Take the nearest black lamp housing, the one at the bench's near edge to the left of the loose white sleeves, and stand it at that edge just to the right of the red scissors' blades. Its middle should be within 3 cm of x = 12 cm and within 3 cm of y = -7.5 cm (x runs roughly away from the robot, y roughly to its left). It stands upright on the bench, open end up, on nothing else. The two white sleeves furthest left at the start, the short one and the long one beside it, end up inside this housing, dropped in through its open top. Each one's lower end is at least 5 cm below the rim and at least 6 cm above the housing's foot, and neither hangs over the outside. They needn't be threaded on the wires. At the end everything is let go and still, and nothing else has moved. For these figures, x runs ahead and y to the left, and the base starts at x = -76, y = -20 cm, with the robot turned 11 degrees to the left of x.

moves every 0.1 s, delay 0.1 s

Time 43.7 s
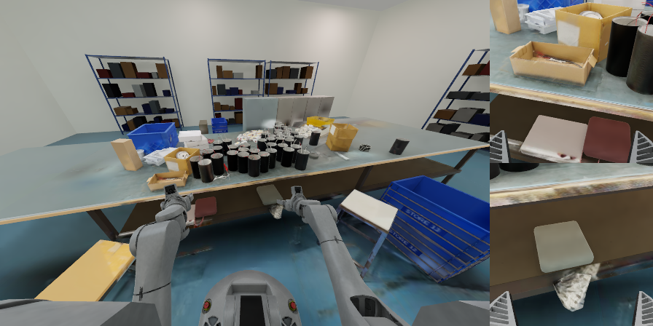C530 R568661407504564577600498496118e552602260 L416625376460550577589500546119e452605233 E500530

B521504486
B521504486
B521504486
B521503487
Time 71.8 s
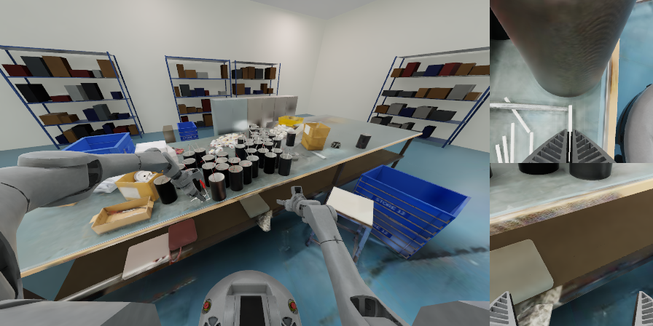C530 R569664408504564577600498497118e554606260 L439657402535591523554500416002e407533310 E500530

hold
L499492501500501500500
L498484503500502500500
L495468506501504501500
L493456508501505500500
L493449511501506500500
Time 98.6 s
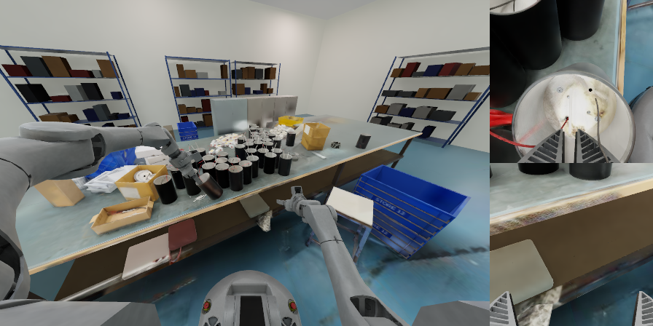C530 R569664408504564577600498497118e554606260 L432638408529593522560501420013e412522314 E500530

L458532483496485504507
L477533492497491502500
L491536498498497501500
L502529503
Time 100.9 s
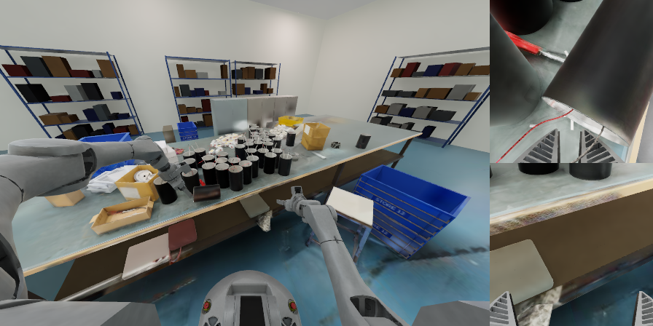C530 R569664408504564577600498497118e554606260 L418647403523595522570500428019e404526308 E500530

L495484494507507502500
L495485494513513504500
L498481492519521505500
L500478489522525506500
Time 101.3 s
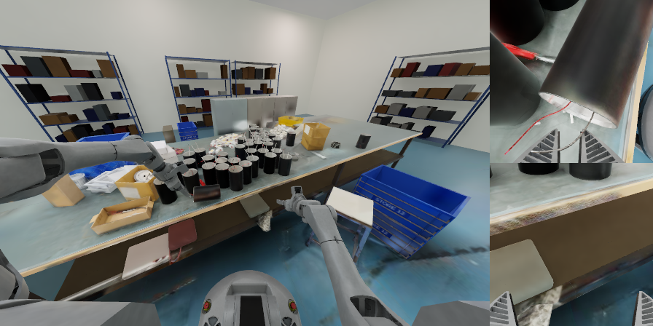C530 R569664408504564577600498497118e554606260 L417642399523591535550520416019e393524295 E500530

L503477488523526505500
L504477489524527505500
L504482490513508498500
L505489490500489489500
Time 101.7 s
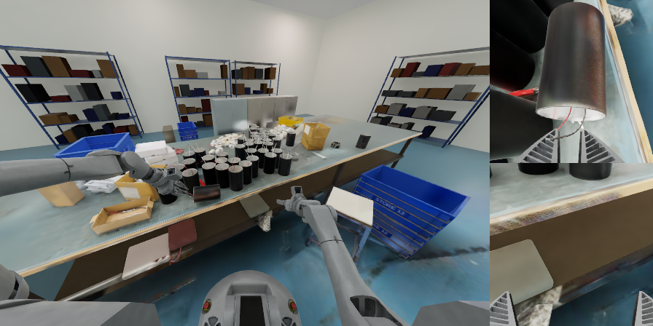C530 R569664408504564577600498497118e554606260 L419635396531581549527542413019e384523280 E500530

L503491495493477485500
L501492497490471483500
L501492497489470482500
L501493497489470483500
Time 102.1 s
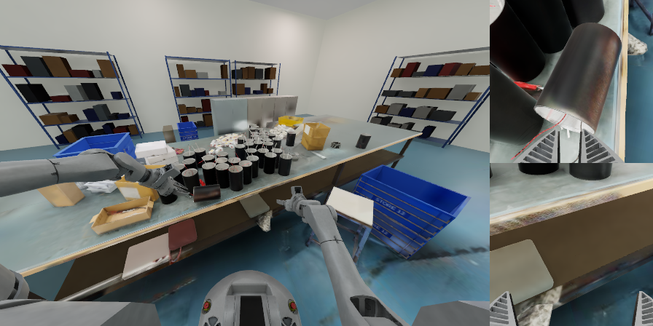C530 R569664408504564577600498497118e554606260 L421632393532580551570516431019e382521276 E500530

L501493497489471483500
L503494496488471482500
L501495498488471482500
L502496499489471483500
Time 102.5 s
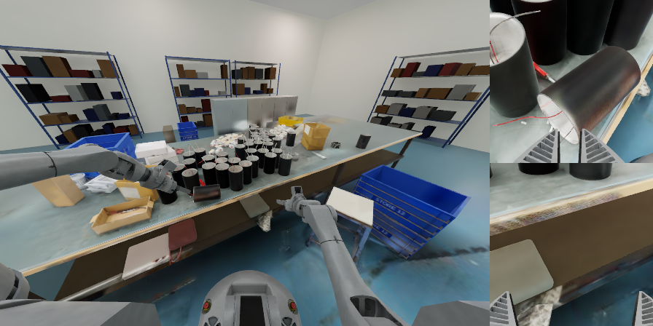C530 R569664408504564577600498497118e554606260 L423630392532579551593484467019e382520276 E500530

L503496499489471483500
L503498499488472483500
L503499500488472483517
L504499502489471482517e499507499
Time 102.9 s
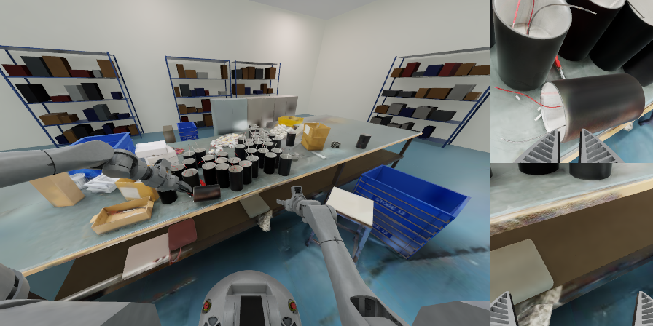C530 R569664408504564577600498497118e554606260 L426627393532579552590457511031e382521277 E500530

L504500502489471482525e499508498
L504509496487471482518
L506505500488471482526
L506503503488471482519
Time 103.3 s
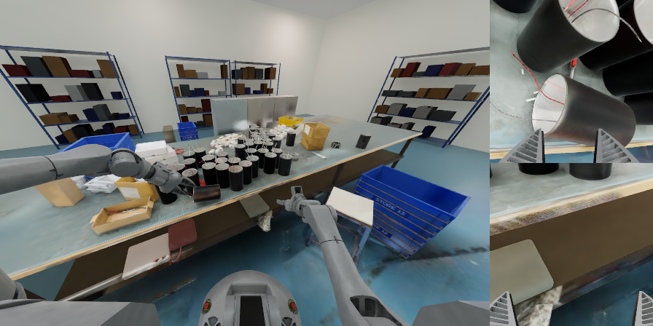C530 R569664408504564577600498497118e554606260 L428629394531580552561442554064e382523276 E500530

L506503504488471482526
L508504504491472484519
L505503501493484490510
L505506497490483487519e500574479
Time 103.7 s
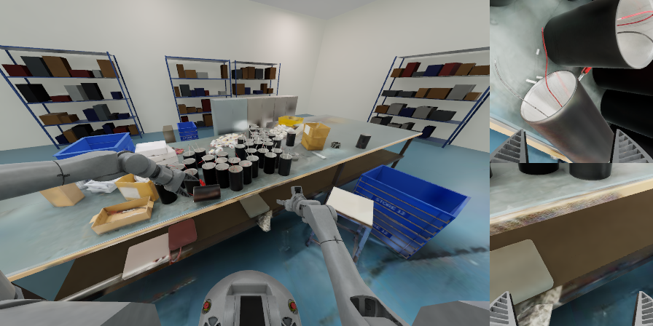C530 R569664408504564577600498497118e554606260 L431623400529578556532437571090e383528277 E500530

L507524488484475480518e506603478
L507532482480467474521e508604479
L499532479478459470514e510599477
L490536474479461472511e509586475
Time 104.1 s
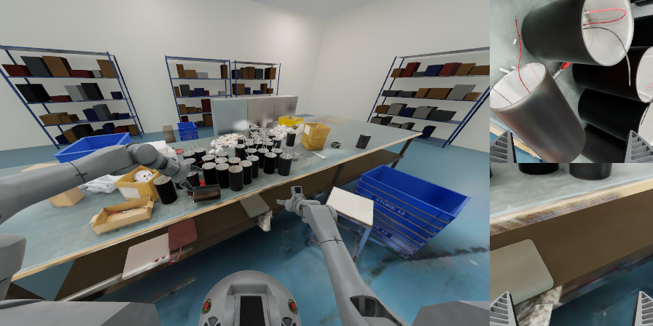C530 R569664408504564577600498497118e553606260 L437621404529578556516439577114e384541276 E500530

L487537471481467476506e509569477
L492536472486480484500e507544483
L504526481493495494500
L504505495
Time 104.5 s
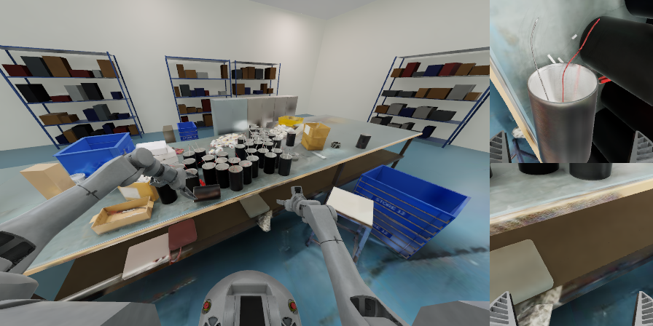C530 R569664408504564577600498497118e553606260 L433631397530580551481452586119e386558271 E500530

L502499499
L502499499
L502499499
L501499499
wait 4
L504506504
L506513508
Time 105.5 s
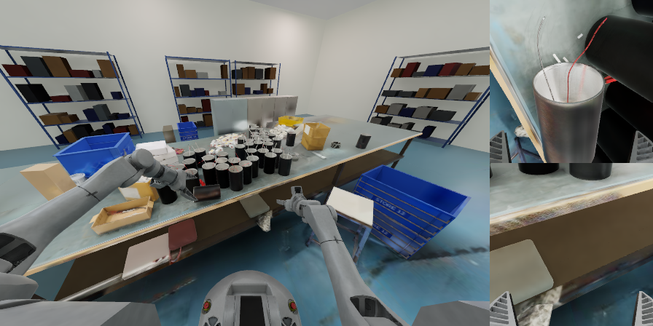C530 R569664408504564577600498497118e553606260 L434632397531581550480454586119e387559272 E500530

L506518515501501499500
L507520520
L509522521e516520515
L510521521502501499500e517520515
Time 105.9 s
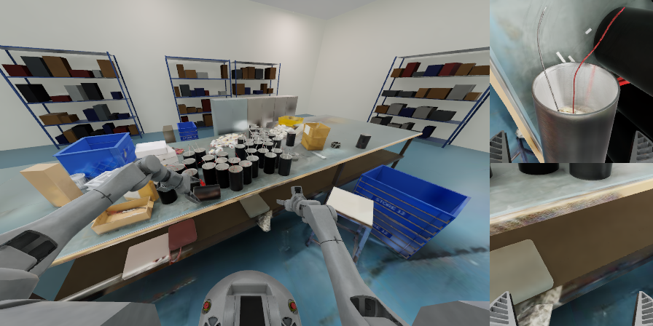C530 R569664408504564577600498497118e553606260 L437641403532580550481453586119e391563277 E500530

L512519515
L507515513
L504509512
L503508510
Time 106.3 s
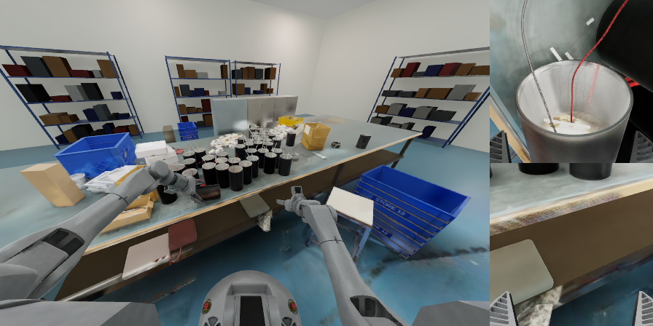C530 R569664408504564577600498497118e553606260 L441648407534580550480454587119e395568281 E500530

L501503507
L500500504
L499499503501501501494
L499499503501501501494
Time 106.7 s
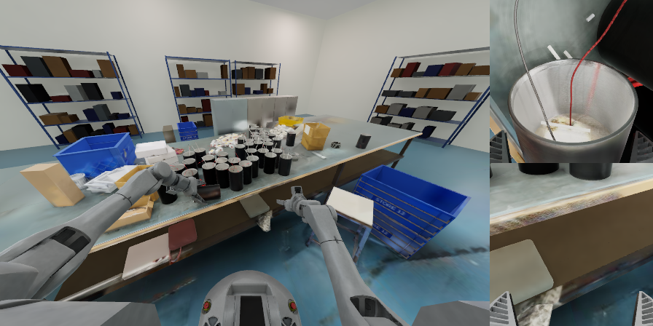C530 R569664408504564577600498497118e553606260 L441649408534580550481454587115e396568282 E500530

L499499503501501501488
L499500502501500500488
L499500501501500500488
L500501500500500500488
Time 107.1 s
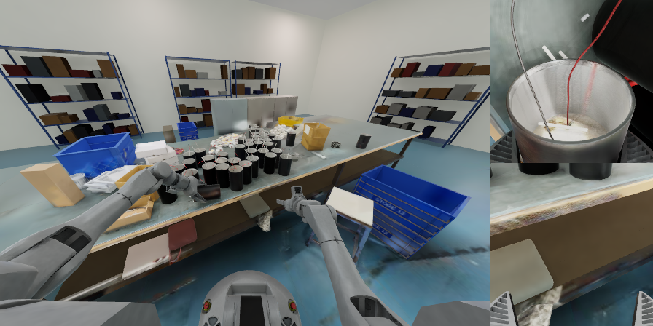C530 R569664408504564577600498497118e553606260 L441649409534579551481453586101e396568282 E500530

L500501499500500500494
L500501499500500500494
L500501499500500500494
L500501500500500500504
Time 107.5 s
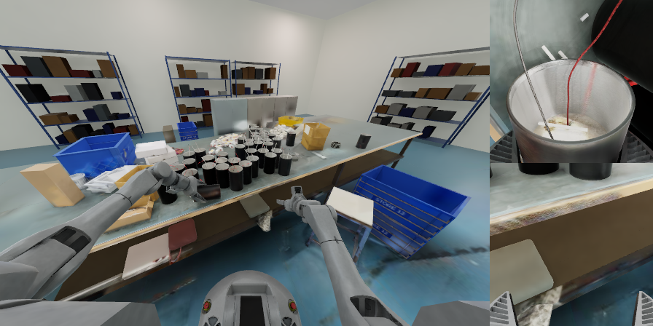C530 R569664408504564577600498497118e553606260 L441649409534579551481453586101e396568282 E500530

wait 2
L500493498
L500486497
L500480496499500500504
L501477496499500500504
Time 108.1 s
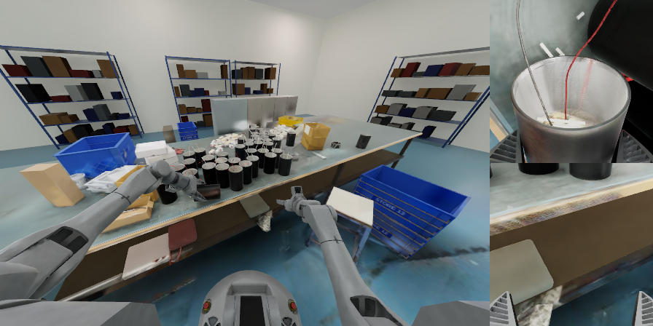C530 R569664408504564577600498497118e553606260 L441644407534580550482453586091e395567281 E500530

L504477497501501501500
L500500500500500500504
L500500500500500500504
L502495500501500500504
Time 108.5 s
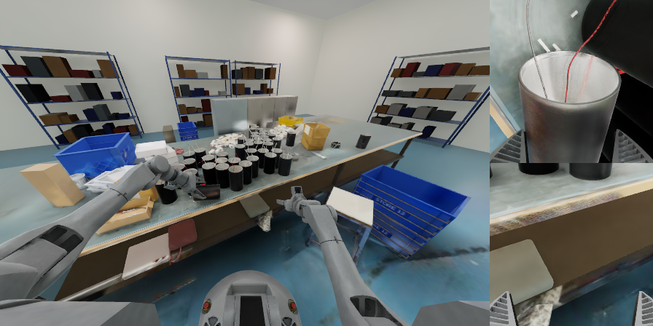C530 R569664408504564577600498497118e553606260 L441642407533580550483453586081e394566281 E500530

L502494501501500500504
L499499500500499500504
L498499501500499500504
L499499501500500500504
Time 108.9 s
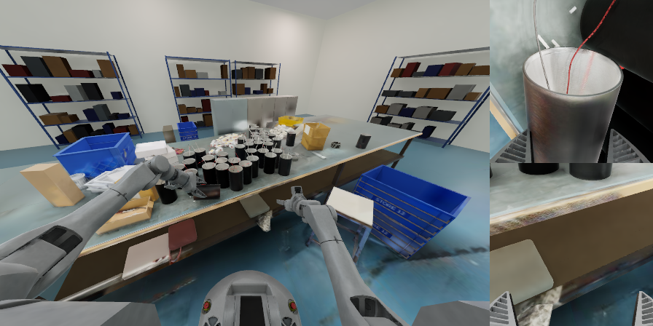C530 R569664408504564577600498497118e553606260 L442641407533579551484452586070e394566281 E500530

L499499501500500500504
L499499501500500500504
hold
L499500500499500500504
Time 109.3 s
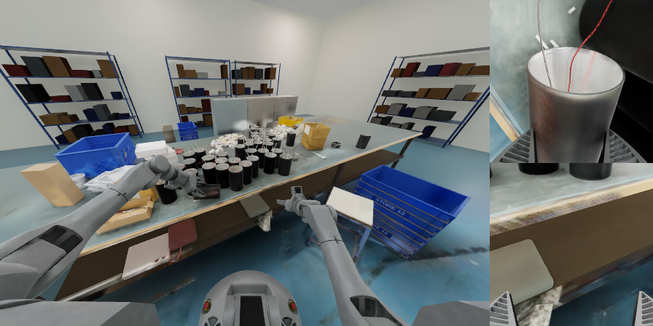C530 R569664408504564577600498497118e553606260 L442640407533579551483452586065e394566281 E500530

hold
L500501499500500500504
L501501499
L501501498
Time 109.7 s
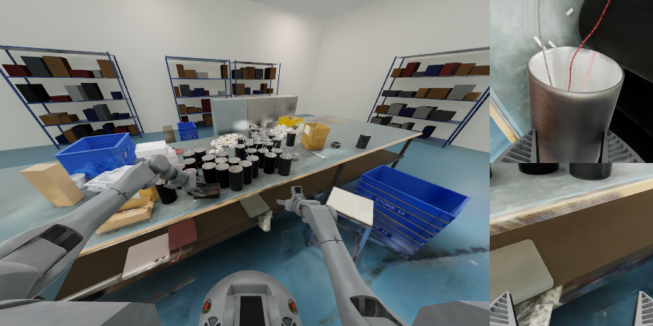C530 R569664408504564577600498497118e553606260 L441640408533579551483451586062e394566281 E500530

L501502498499500500504
L501502499
L500502499
L500502498499500500504
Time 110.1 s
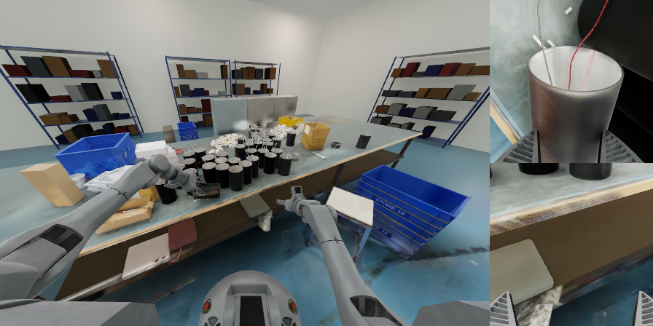C530 R569664408504564577600498497118e553606260 L442640408533579551484451586059e394566281 E500530

L500502498
L500502498500500500540
L500503498500500500540
L500501499500500500540
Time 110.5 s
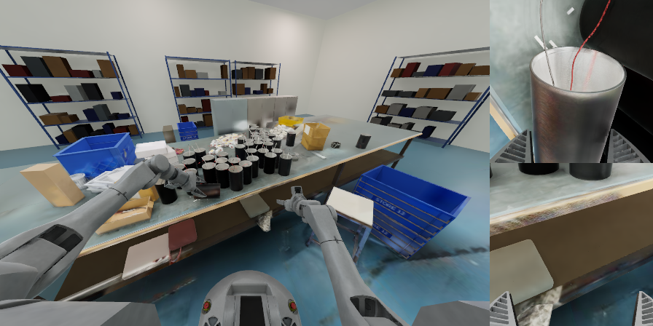C530 R569664408504564577600498497118e553606260 L442641407533580551484452586099e394566281 E500530

L500499501500500500526
L500499501500500500515
L500499501500500499505
hold
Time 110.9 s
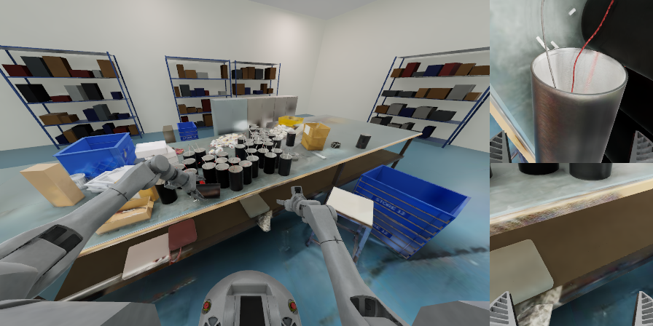C530 R569664408504564577600498497118e553606260 L441641407533580551483452586119e394566281 E500530

L502499500
L503499500
L502500501499499504500
L502501502499497508500
